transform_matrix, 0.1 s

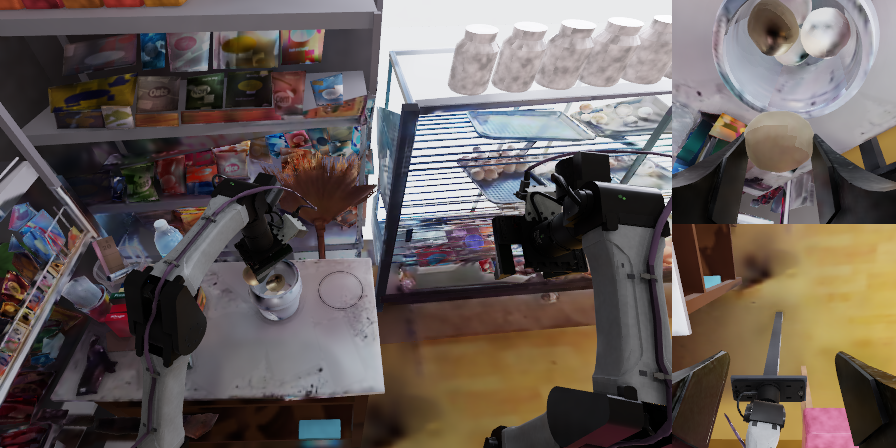R 271 -356 304, 45 1 -89, 0 -100 -1, 87. L 396 182 159, 13 -5 -99, -80 -60 -7, 50. Camera -106 -11 825, 70 0 -71, -2 -100 -1
right matrix: 0.893 -0.001 0.451 0.271 -0.005 -1.000 0.007 -0.356 0.451 -0.009 -0.893 0.304; gripper: 0.087
left matrix: 0.586 -0.800 0.129 0.396 -0.802 -0.595 -0.053 0.182 0.119 -0.072 -0.990 0.159; gripper: 0.050

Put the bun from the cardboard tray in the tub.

right matrix: 0.892 -0.002 0.451 0.270 -0.006 -1.000 0.008 -0.356 0.451 -0.010 -0.892 0.304
left matrix: 0.611 -0.776 0.157 0.403 -0.777 -0.625 -0.066 0.167 0.149 -0.082 -0.985 0.156; gripper: 0.046
